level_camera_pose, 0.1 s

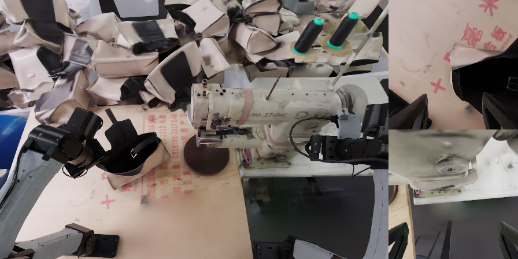R 394 570 259, 3 89 45, 100 0 -5, 98. L -308 656 245, -16 96 21, 77 -1 64, 61. Camera 867, 2 87 48, 100 -3 0
R599642315503589545600500495098 L423664311484596521577499564061

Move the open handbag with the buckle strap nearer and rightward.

L424666310481596519571500570060
